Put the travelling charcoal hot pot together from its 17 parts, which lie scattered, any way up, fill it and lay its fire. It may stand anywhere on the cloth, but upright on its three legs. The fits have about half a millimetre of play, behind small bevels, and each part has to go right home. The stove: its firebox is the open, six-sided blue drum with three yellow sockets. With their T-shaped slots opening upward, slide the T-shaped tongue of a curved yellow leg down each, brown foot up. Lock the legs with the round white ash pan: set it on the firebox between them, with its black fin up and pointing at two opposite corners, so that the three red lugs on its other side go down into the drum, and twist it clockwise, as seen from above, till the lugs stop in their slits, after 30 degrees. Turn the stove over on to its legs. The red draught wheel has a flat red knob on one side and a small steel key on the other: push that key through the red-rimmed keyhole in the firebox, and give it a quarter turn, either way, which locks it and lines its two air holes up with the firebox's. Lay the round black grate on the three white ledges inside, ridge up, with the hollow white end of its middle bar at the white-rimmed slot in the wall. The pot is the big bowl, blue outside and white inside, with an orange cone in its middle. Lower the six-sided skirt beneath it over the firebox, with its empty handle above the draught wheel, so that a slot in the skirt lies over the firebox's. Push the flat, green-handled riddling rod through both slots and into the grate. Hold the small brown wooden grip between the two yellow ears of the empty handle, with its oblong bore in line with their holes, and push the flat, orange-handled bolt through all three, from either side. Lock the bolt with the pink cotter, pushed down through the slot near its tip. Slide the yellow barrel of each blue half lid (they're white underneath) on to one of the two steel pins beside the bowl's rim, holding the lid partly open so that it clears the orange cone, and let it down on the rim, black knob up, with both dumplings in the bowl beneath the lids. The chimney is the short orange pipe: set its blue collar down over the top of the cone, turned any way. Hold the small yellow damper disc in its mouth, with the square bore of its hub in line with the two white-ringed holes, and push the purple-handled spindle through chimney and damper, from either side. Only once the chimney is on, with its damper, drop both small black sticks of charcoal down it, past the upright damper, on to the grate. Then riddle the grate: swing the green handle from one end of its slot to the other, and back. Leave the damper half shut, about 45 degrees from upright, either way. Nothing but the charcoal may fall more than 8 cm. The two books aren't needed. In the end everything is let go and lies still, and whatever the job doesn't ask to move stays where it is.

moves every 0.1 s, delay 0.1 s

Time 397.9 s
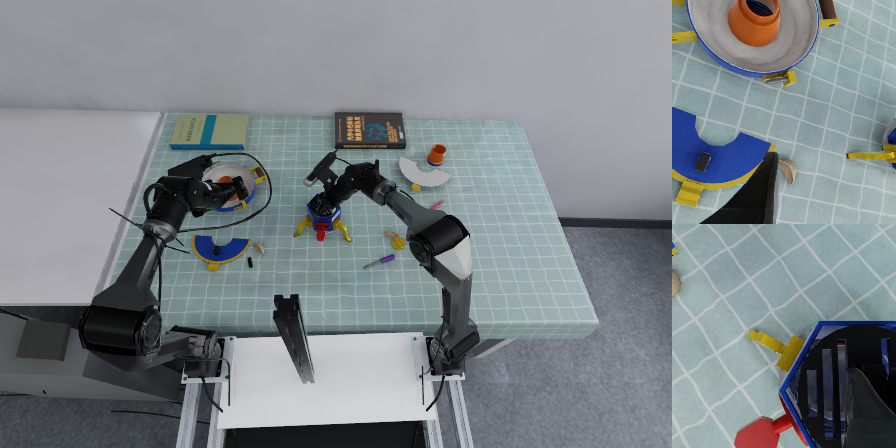C559 R491710397459587528557500582016 L433683380512584553593472525091

hold
R500498501
R501498501
R501498501
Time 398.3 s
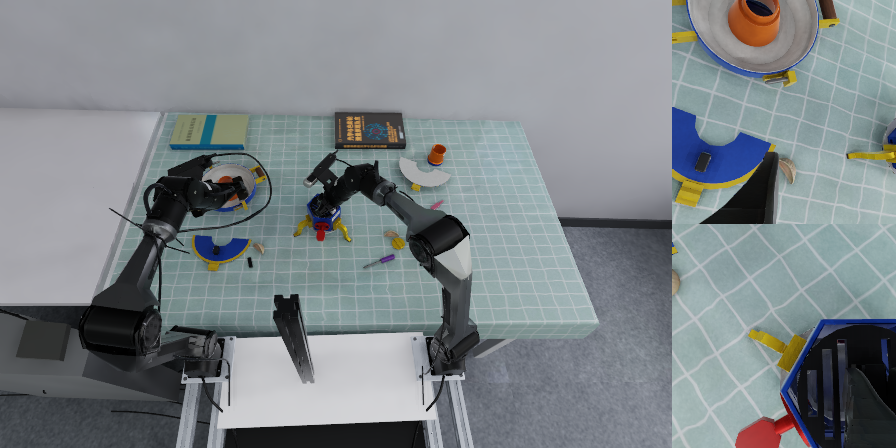C559 R491711397459587528557500582016 L433683380512584553593472525091

R501498501
R501498501
R501498501
R501498501
R501498501
R501498501
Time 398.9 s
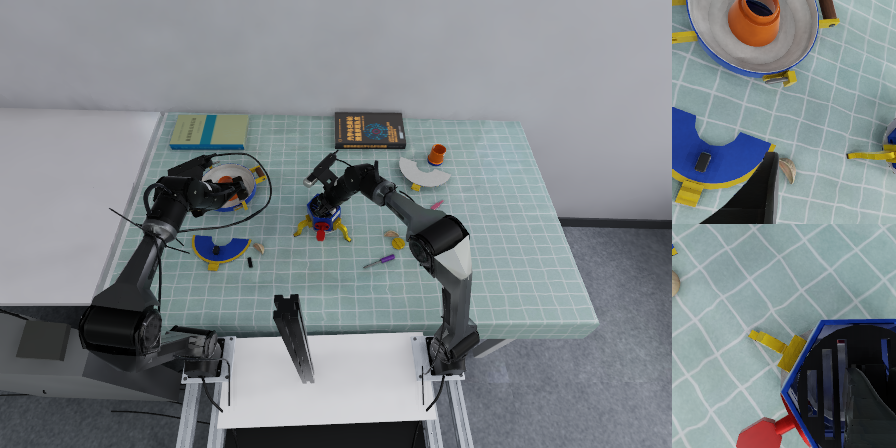C559 R491711397459587528558501582016 L433683380512584553593472525091

R501498500
R500498500
R500498501
R500498501
R501498500
R501498501
R501498501
R501498501
R501498501
R501498500
R501498500
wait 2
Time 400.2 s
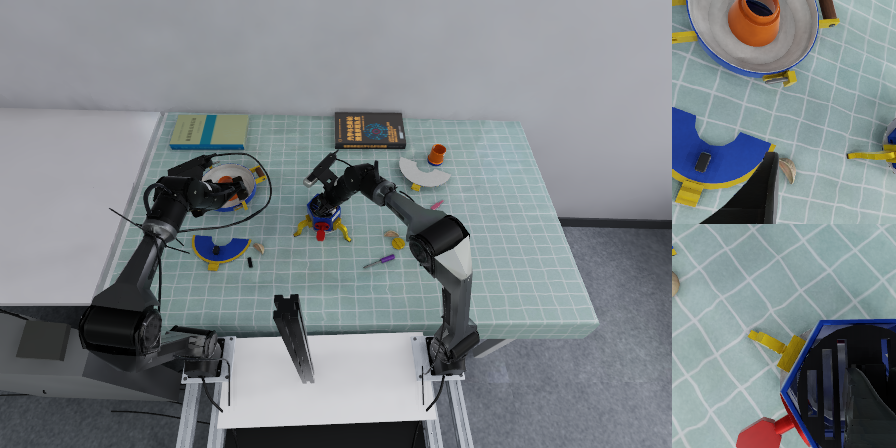C559 R491711397459587528558500581016 L433683380512584553593472525091

hold
hold
hold
hold
hold
hold
hold
R501500502
R502500503
R501500502
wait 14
R500502499
R500503499
R500504500
R500504500
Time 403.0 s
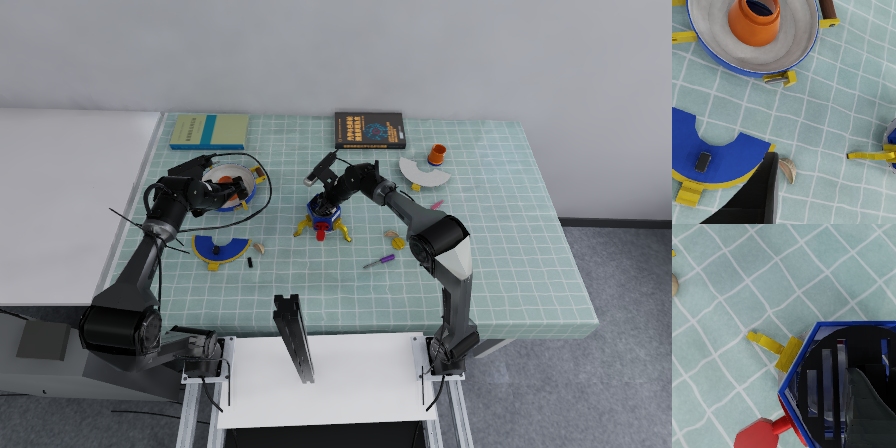C559 R491710397459587529558500582016 L433683380512584553593472525091

R500505500
R500505500
R500505500
R500504499
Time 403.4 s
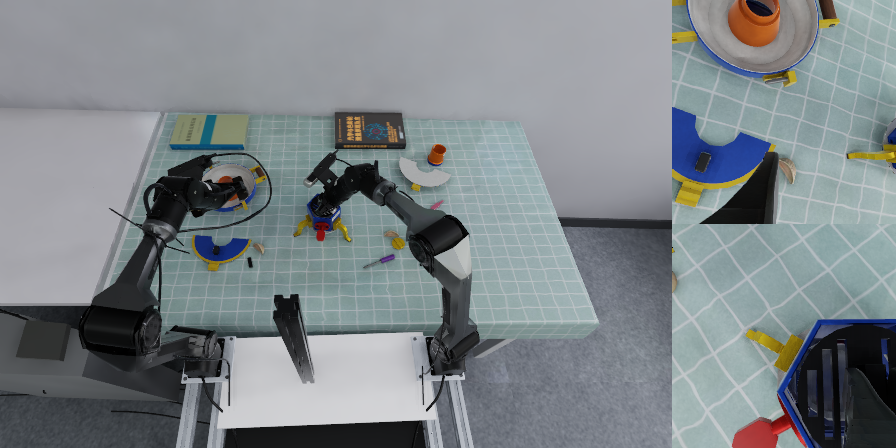C559 R491711397460587528557500582016 L433683380512584553593472525091

R499503500
R499503500
R500503500
R500503500
R500503500
R500503500
R500502500
R500502500
hold
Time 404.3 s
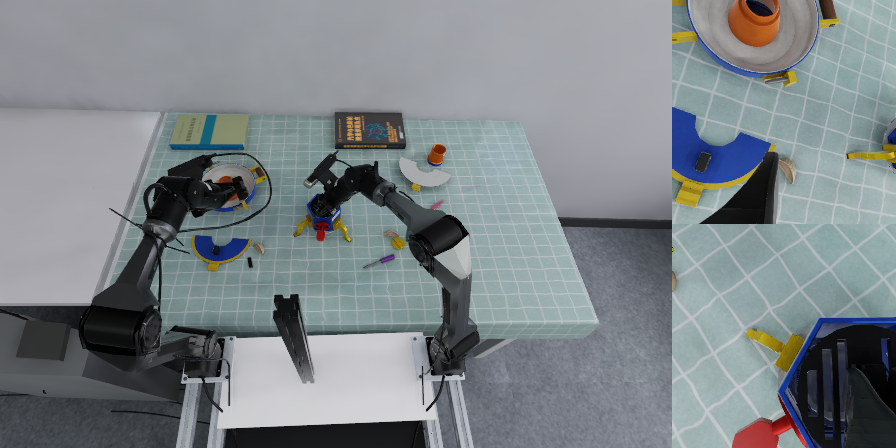C559 R491712397459587528557500582016 L433683380512584553593472525091

hold
hold
hold
hold
hold
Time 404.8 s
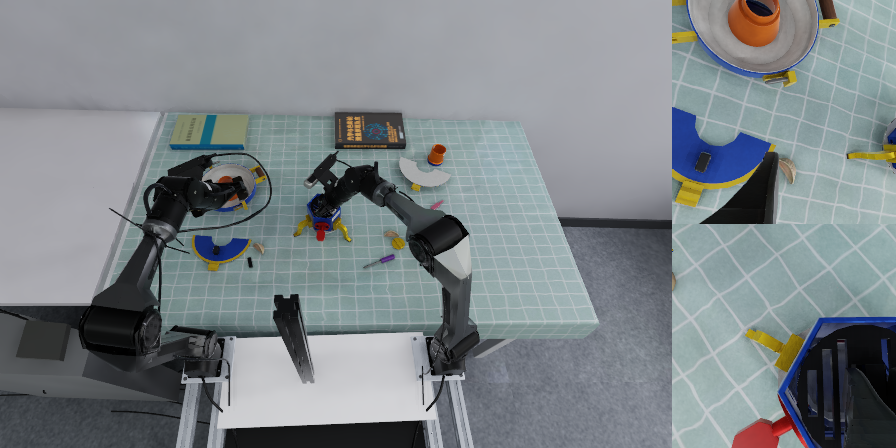C559 R491712397459587529558500582016 L433683380512584553593472525091

hold
R499501500
R499502500
R499504500
R499507500
R499509500
R499509500
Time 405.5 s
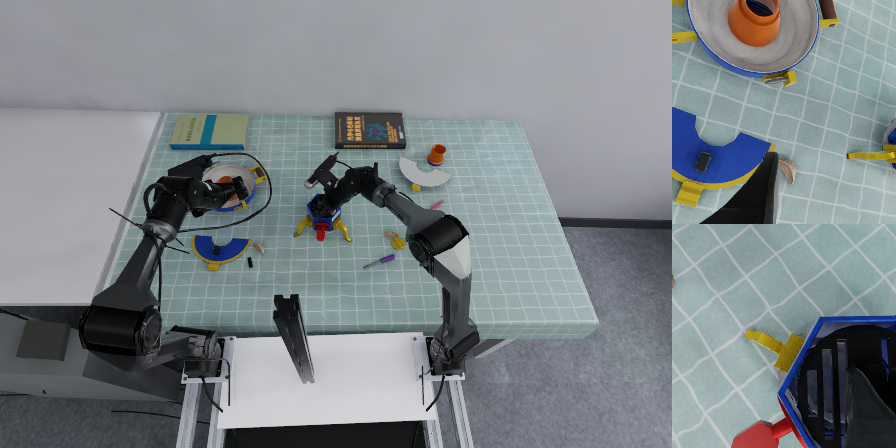C559 R491713397459587529558500581016 L433683380512584553593472525091

R499508500
R499506500
R499504500
R499503500
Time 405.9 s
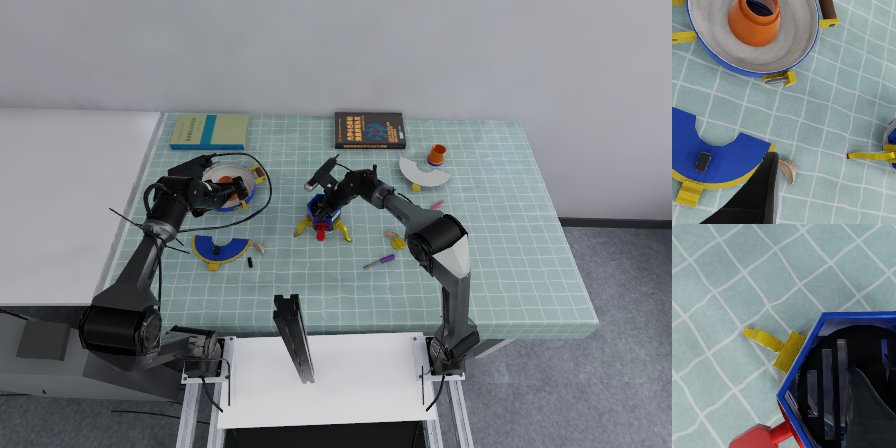C559 R491715397459587529558500581016 L433683380512584553593472525091

R499502500
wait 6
R500501500500500501514
R500501500500500501512
R500501499500500500509
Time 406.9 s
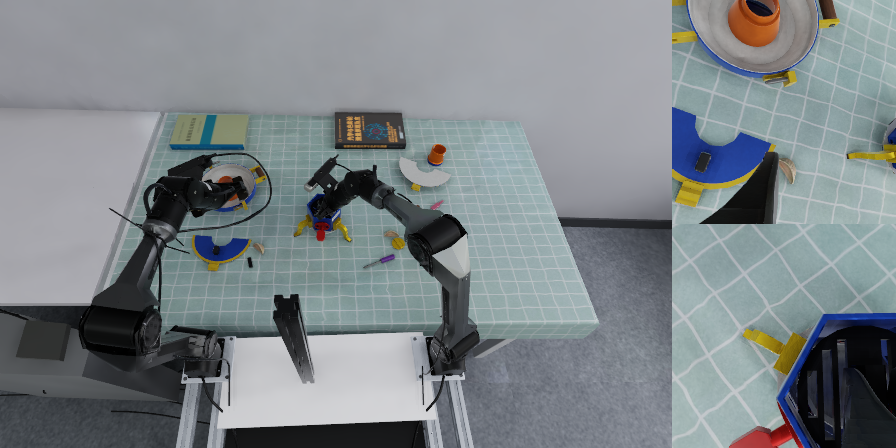C559 R491715397458586529558500581022 L433683380512584553593472525091

R502503498
R503504497
R503503497
R503503497
R503504497
R504501497
R505498496
R507492495
R509486493
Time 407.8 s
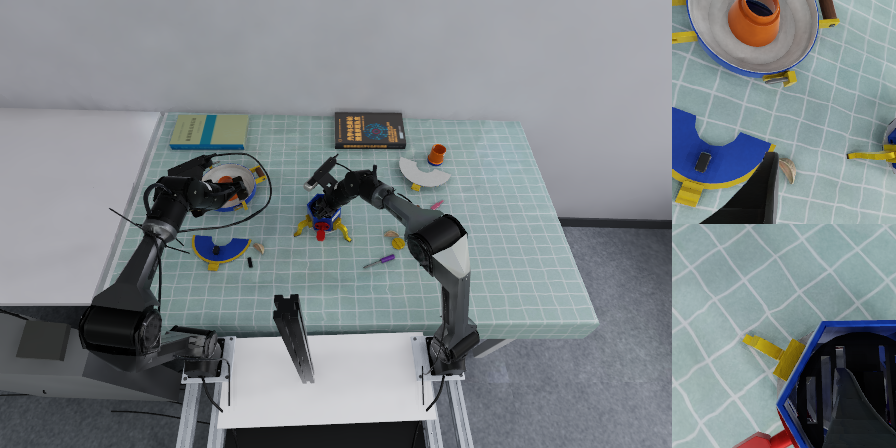C559 R490715398458585530558500581027 L433683380512584553593472525091

R511481491
R512480491
R511484492
R510488493
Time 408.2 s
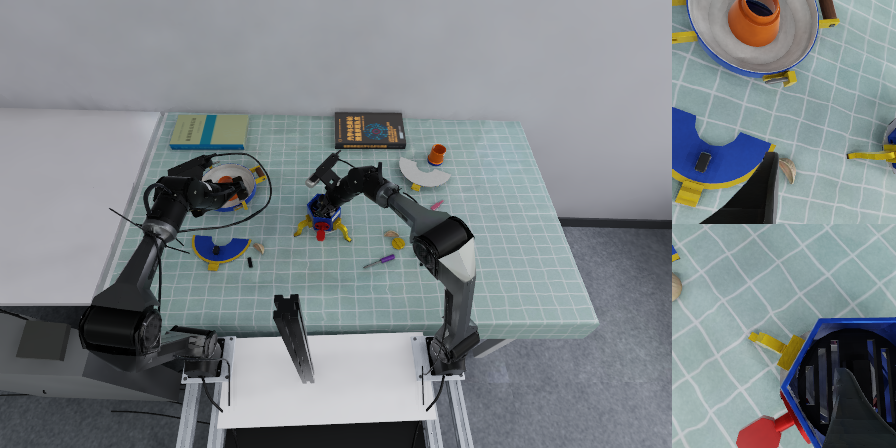C559 R492709396457585530558500582027 L433683380512584553593472525091

R508493495
R507497496
R506499497
R505499497
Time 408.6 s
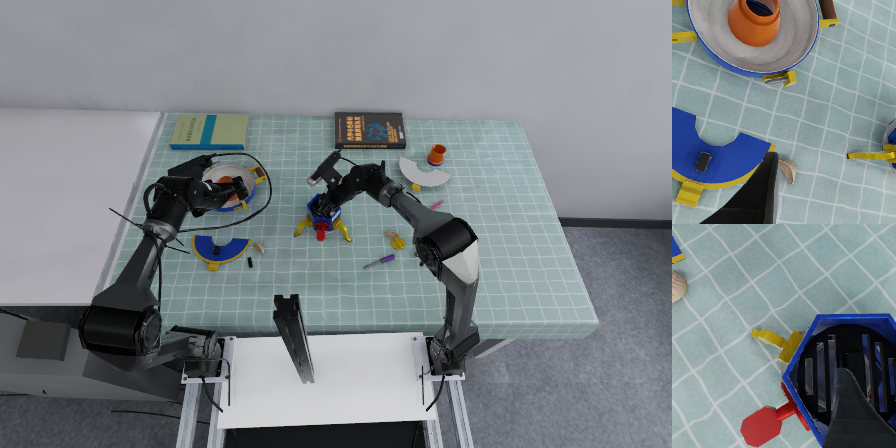C559 R493707395457585530558500582027 L433683380512584553593472525091

R505499497
R505499497
R505499497
R505499497
R504499498
R503499499
R502499500
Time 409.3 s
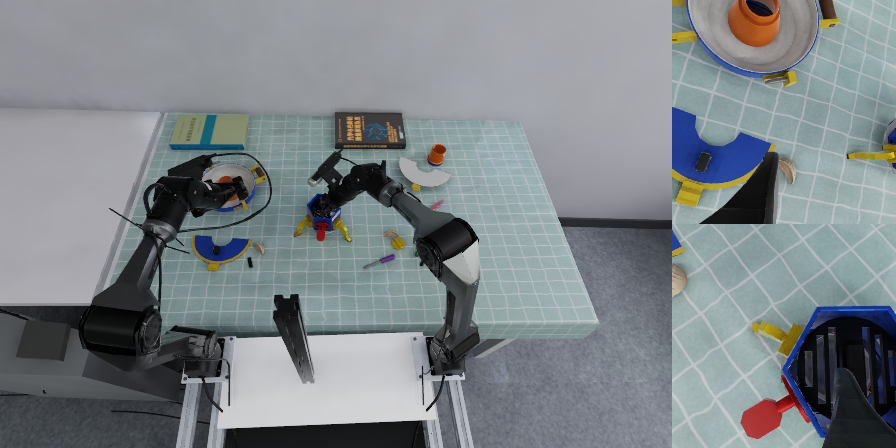C559 R494707395458586529558500582027 L433683380512584553593472525091

hold
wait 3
L500501501500498498481
L500502502499497496481
L499504506497493493490
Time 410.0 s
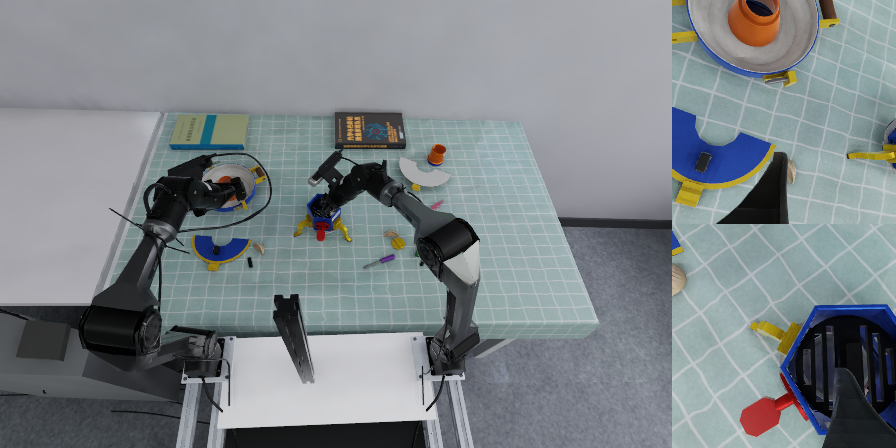C559 R494707395458586529558500582027 L433683380512584553593472525078

L498506509495489490500
L498509513494485486500
L498510515493483484500
L498510516492482484500
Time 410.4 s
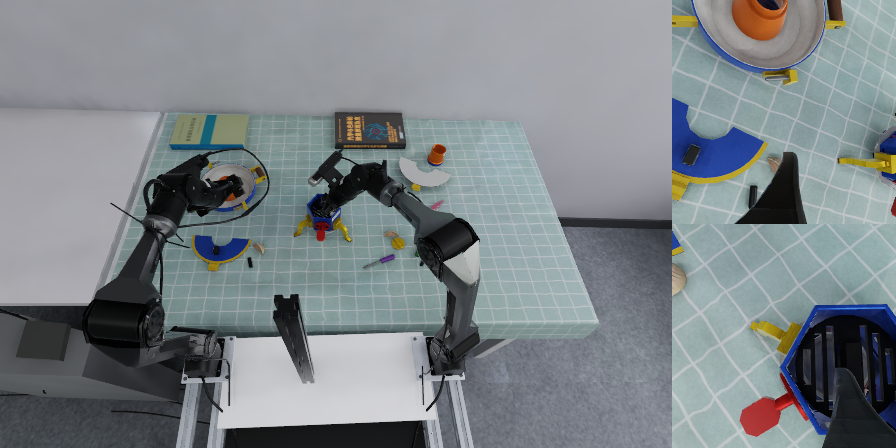C559 R494707395458586529558500582027 L433685382514585551587465535073

L498509517492482484500
L497510517492482484500
L497511516491482483500
L496511515491482483500
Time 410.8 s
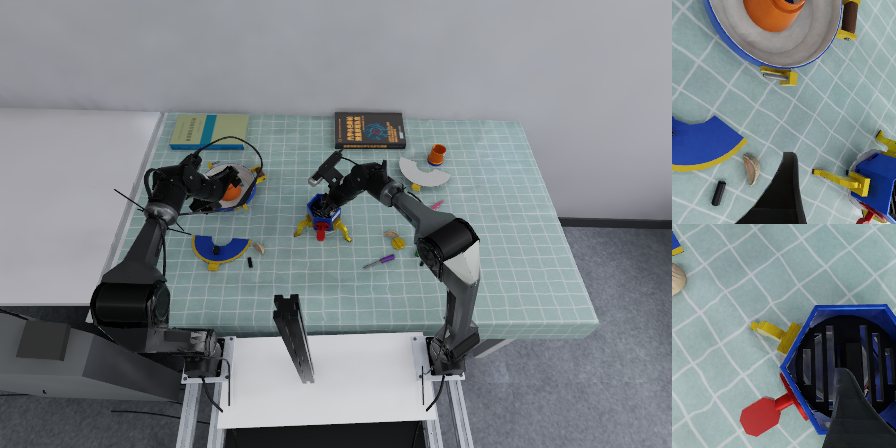C559 R494707395458586529558500582027 L431688388518586548571455554073

L496511514491482483500
L496511514491482483500
L495511515491482483500
L495511515491482483500
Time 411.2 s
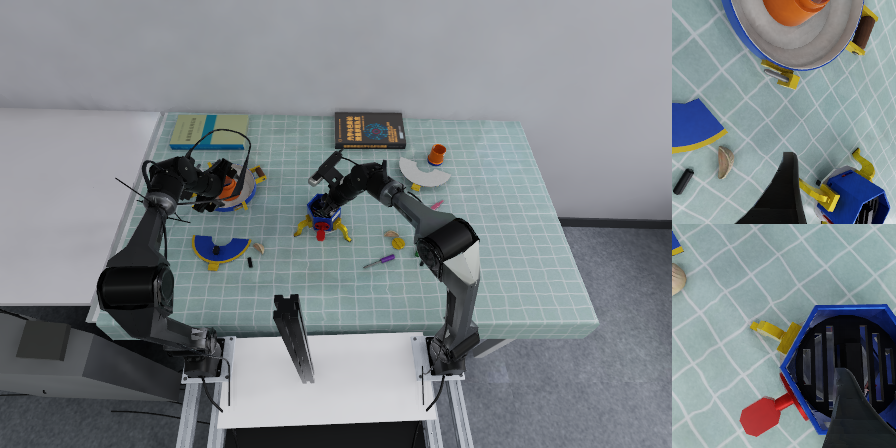C559 R494707395458586529558500582027 L430691392523586545551450570073

L494511515491482483500
L494511514491482483500
L494511515491482483500
L493511515491483483500
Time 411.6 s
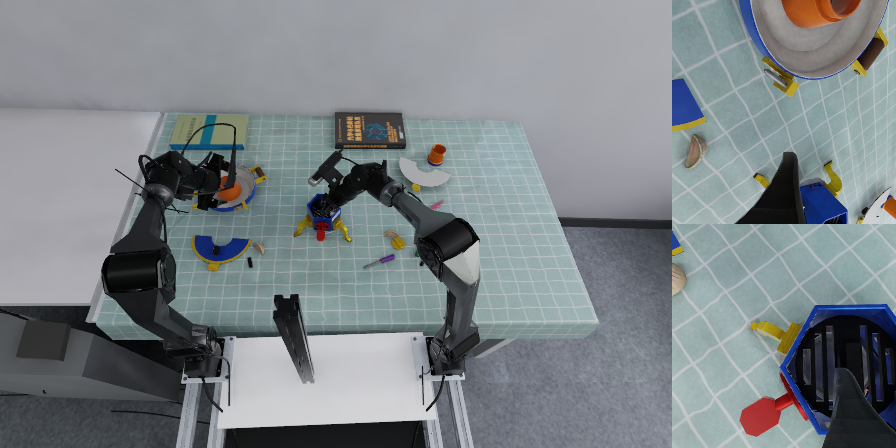C559 R494707395458586529558500582027 L427694397529585543527449582073

L493511515491483483500
L492511514491483483500
L491511514491482483500
L491511514491482483500
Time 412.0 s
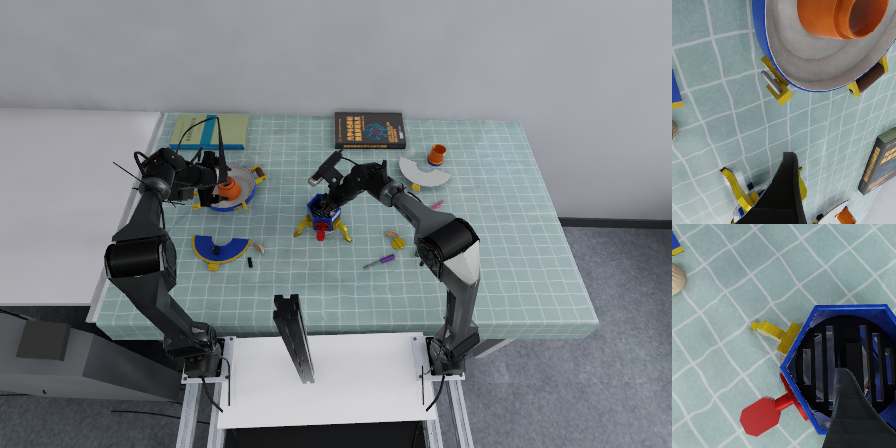C559 R494707395458586529558500582027 L425698402534584543502454589073

L490510514491482483500
L490510514491483483500
L489510514492483483500
L489511514492483482500
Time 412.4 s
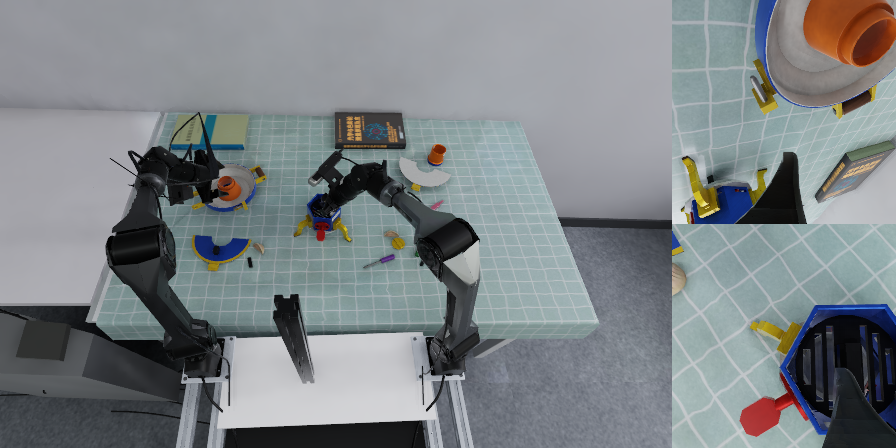C559 R494707395458586529558500582027 L421701408538582544477462590073

L489511513492483482500
L488510513492483482500
L487510513492483482500
L487509513492484482500
